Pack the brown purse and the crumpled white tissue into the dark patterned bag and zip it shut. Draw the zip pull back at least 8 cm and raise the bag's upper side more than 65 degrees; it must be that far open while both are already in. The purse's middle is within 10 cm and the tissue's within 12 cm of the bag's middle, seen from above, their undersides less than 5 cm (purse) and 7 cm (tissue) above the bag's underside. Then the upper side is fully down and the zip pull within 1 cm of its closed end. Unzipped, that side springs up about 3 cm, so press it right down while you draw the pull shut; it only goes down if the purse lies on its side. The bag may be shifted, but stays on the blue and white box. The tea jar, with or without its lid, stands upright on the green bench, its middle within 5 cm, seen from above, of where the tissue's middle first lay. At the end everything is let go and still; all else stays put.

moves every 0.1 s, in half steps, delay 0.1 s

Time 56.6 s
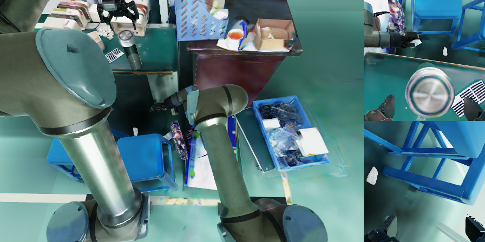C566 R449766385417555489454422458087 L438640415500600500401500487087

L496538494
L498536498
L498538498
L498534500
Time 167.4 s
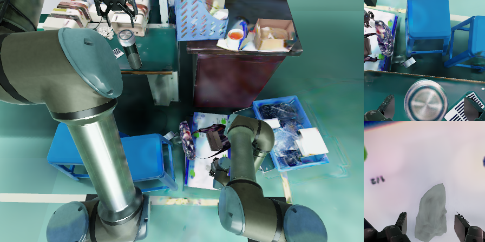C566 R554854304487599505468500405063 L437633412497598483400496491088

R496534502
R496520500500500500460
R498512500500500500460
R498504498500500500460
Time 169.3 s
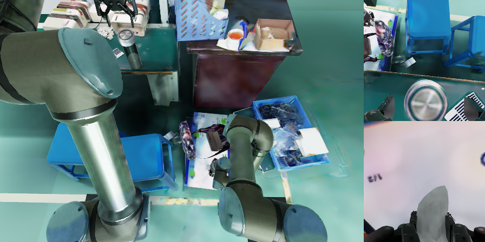C566 R553847303487599504468500405036 L437633412497598483400496491088

R489400537500494500490
R477426568500486500490
R469450588500482500490
R462478609500476500490
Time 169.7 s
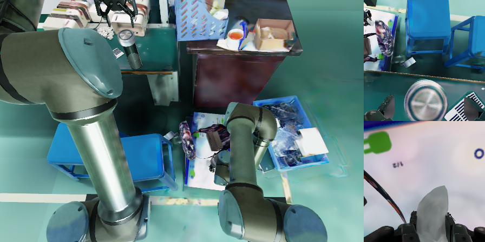C566 R550833313487599503475499403036 L437633412497598483400496491088

R460488613502476500490
R459494615502474500490
R460494613502476500490
R462500611500476500490
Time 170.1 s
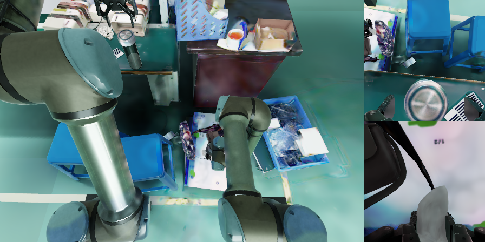C566 R543832333486599501490499401036 L437633412497598483400496491088

R462506609500476500490
R470534584502482500490
R477556560502486500490
R488578527
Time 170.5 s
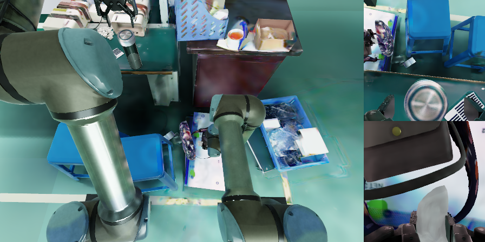C566 R537837349486599500502500400036 L437633412497598483400496491088

R493580510
R498576498
R498570498
R498552500
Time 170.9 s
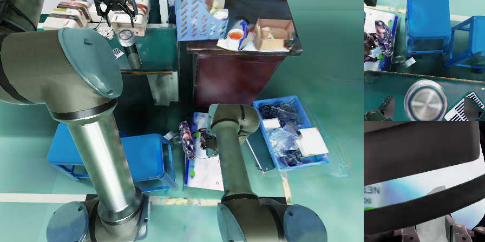C566 R536851350486599499503500400036 L437633412497598483400496491088

R498540500
R498520498
R498510498
R498500498
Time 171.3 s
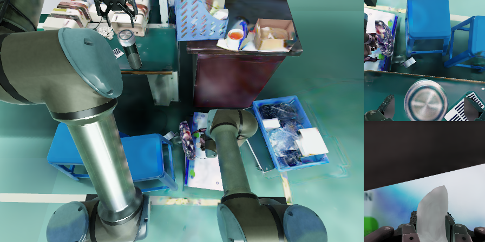C566 R536856350486599499503500400036 L437633412497598483400496491088

hold
R500498500500500500528
R500496502500500500528
R500496500500500500528
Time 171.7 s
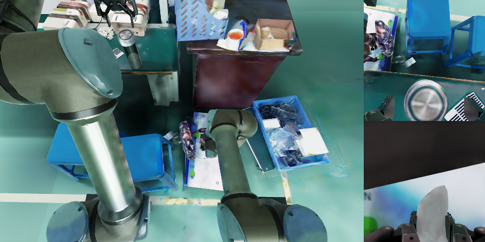C566 R536856349486599499503500400042 L437633412497598483400496491088

R500496504500500500521
R504478504500500500509
R506458506
R512426507
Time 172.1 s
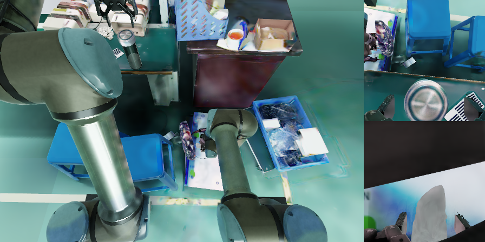C566 R537853349486599499504499400064 L437633412497598483400496491088

R513412509
R516400507
R516398507
R521390508502498500500
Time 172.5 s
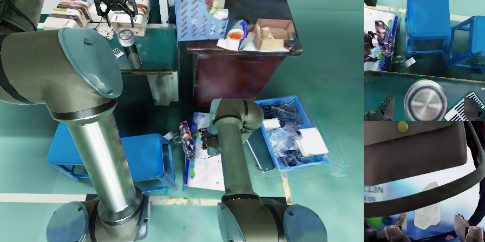C566 R539836349486599499504499400064 L437633412497598483400496491088

R525386510
R535376511502494498500
R539370513500490496500
R545366513502488496500
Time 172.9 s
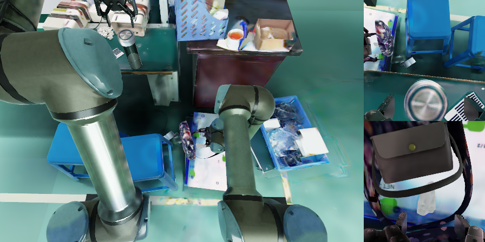C566 R544815350487599499507500400064 L437633412497598483400496491088

R545366513500488496500
R541382509502490498500
R537394511500490498500
R527424508500494498500
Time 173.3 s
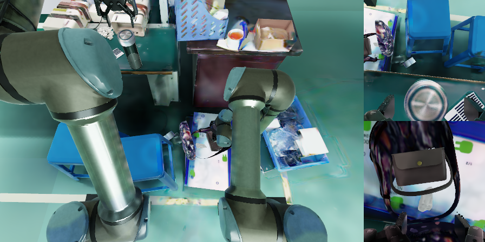C566 R551793351489599498514500401064 L437633412497598483400496491088

R520442507500496498500
R510472505
R506486502
R502498504
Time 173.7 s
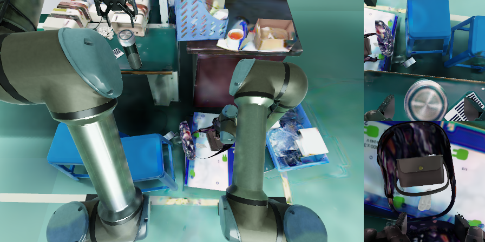C566 R554786352490599498516500401064 L437633412497598483400496491088

R502498504
R502498504
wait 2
R521504508500498500472 L499480492
R543512511500498500472 L495458484
R579524520500496502472 L489422465
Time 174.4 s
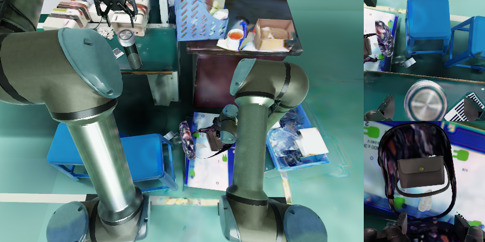C566 R557787354490599498517500401048 L437630411497598482400496491088

R597534519500494502488 L483404455
R618542527500494502500 L477390434
R624544527498494502500 L472390422
R632546530498494502500 L470400420
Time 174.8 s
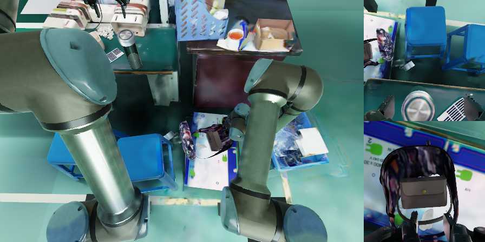C566 R577793359489599498520500402035 L433612400497598483400496491088

R632546528498492502500 L471414430
R632548528500492502500 L480438450
R630546528500494502500 L485456463
R616542525500494502500 L493478481
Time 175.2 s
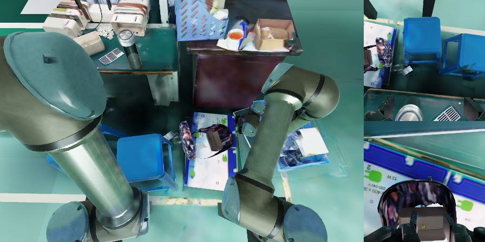C566 R601801365488599497524500403035 L429599390497598482400496491088

R603536522 L497488492
R573528515498496502500
R553520510
R522512502
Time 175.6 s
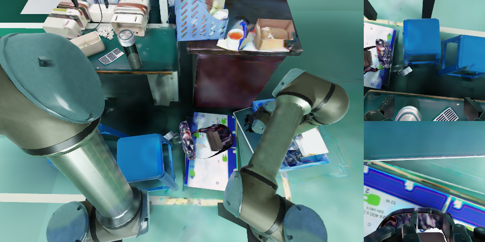C566 R617806369487599496527500404035 L429598389497598483400496491088

R508508497
R496504496
R496504496
R496504496
R498504498
hold
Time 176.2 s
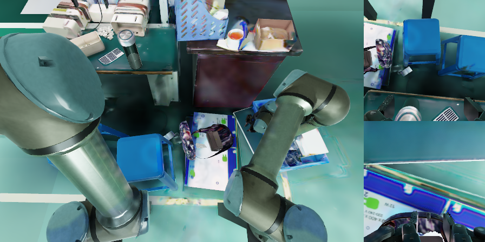C566 R618807368487599496527500404035 L429598389497598483400496491088

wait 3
L498498502502498498500
L489490509504494496500
L479474518511490493500
L464456527515486489500
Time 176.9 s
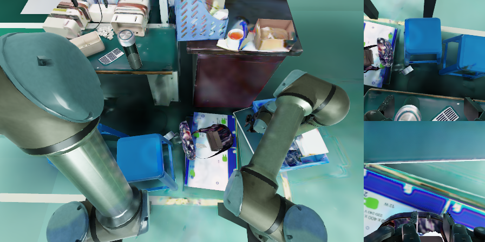C566 R618807368487599496527500404035 L427596390499599485401498488088

L449442536521480486500
L435422543527476484500
L420406548531472482500
L404386549536470481500
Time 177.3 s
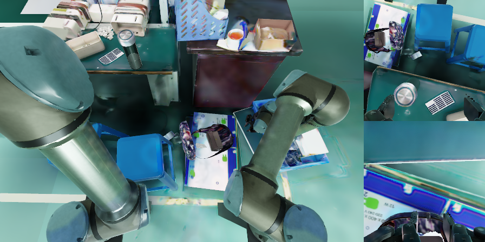C566 R618807368487599496527500404035 L417583398510599501404510476088

L388366546542468479500
L377350539546466479500
L366328528552466480500
L355308511557466482500
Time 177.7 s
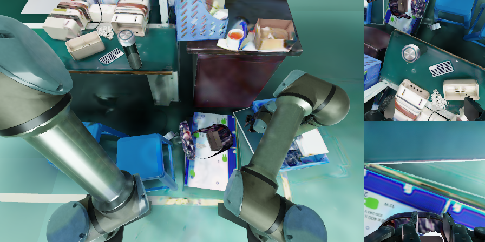C566 R618807368487599496527500404035 L395557405519593532413531462088

L348290491561468484500
L350274465565470489500
L358254437567474493500
L370254410568476499500
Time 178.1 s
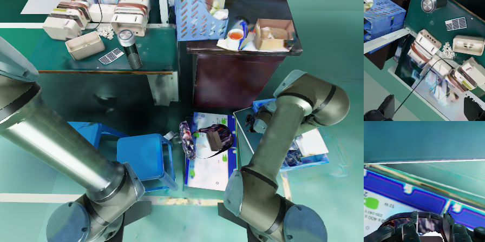C566 R618807368487599496527500404035 L368517401517571568424553463088

L392246382568480505500
L420256360565482513500
L458258338565488521500
L495282329560492527500
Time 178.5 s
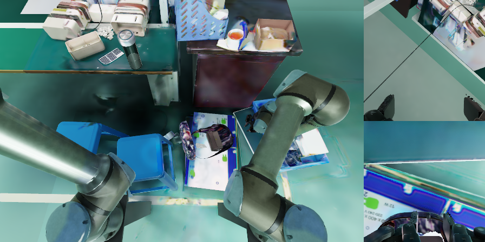C566 R618807368487599496527500404035 L351472377504537593423561479088

L541304325556496532500
L585338328547498540500
L620370340539502545500
L646418368527504548500
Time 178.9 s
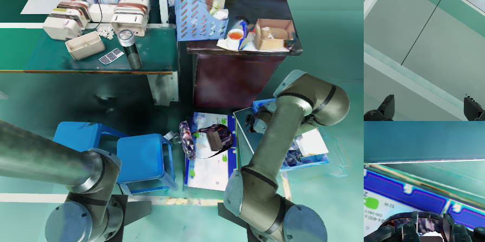C566 R618807368487599496527500404035 L363440346498507600411545496088

L666464396516506549500
L678510429506508551500
L680558459496510550500
L671602489486508547500
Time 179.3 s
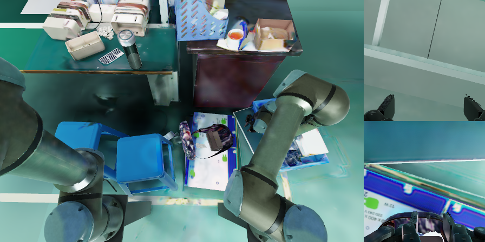C566 R618807368487599496527500404035 L394439331503500600401516503088

L656642512477508544500
L632678530467506538500
L603706540461506533500
L577728544456502527500
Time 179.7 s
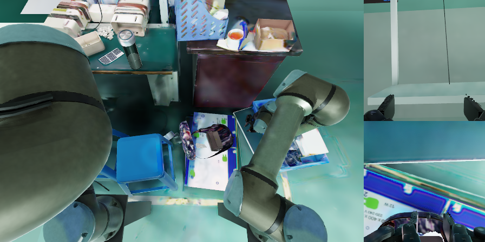C566 R618807368487599496527500404035 L419469334505519598401491507088

L549742544452500521500
L525750536449498514500
L504748524449496508500
L489744511448494502500
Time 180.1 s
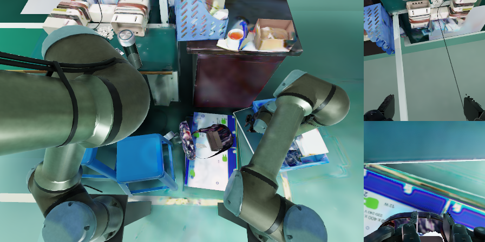C566 R618807368487599496527500404035 L425513341501548588402483510088

L478734498450492498500
L469720486452490494500
L468704476456490493500
L468684468459488489500
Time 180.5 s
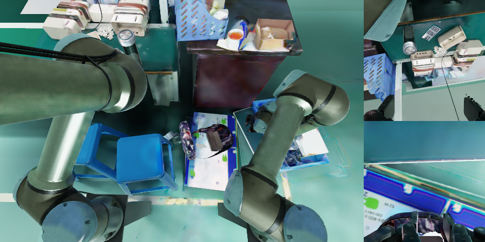C566 R618807368487599496527500404035 L420554339498572569401489509088

L473660464465490487500
L475636462469490488500
L479614464475490490500
L484590471479492492500
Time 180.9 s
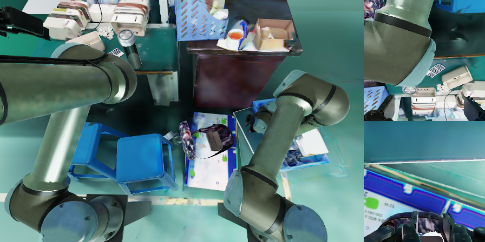C566 R618807368487599496527500404035 L415580332500585553400498504088

L490564477484494493500
L493538485490496495500
L496518494
L500506500
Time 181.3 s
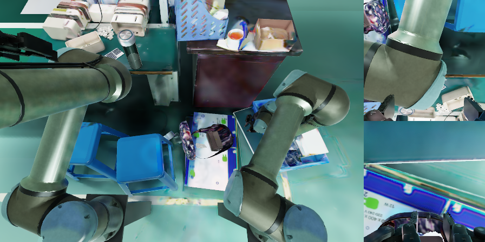C566 R618807368487599496527500404035 L414588329501588547400501501088

hold
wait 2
L494482506502498498500
L489462511506496498500
L478426520512492497500
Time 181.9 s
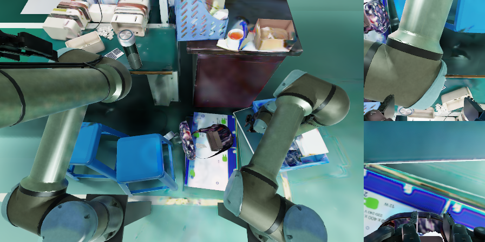C566 R618807368487599496527500404035 L413585330501588548400502500088

L472404526514488495500
L458372531519484493500
L451356532521482494500
L444344530524482496500
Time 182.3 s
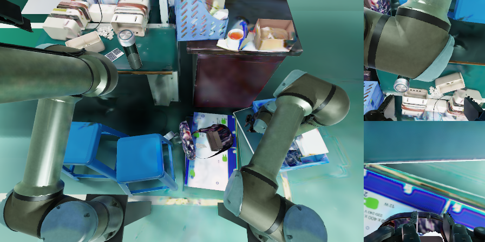C566 R618807368487599496527500404035 L407565336500582557400505492088

L442344528524482496500
L436344521526482496500
L435346517524482496500
L431346511526482498500
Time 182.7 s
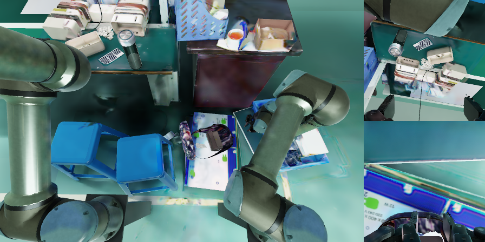C566 R618807368487599496527500404035 L395536341494572569402510481088

L431346507524480498500
L428346499526480500500
L426348493526480500500
L425348484528480502500
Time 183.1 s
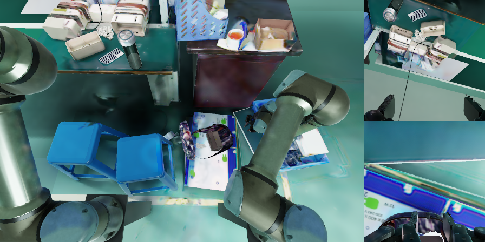C566 R618807368487599496527500404035 L383509341486560578405514472088

L425350480528480502500
L424350472528480502500
L422352466528480502500
L423354456528478504500
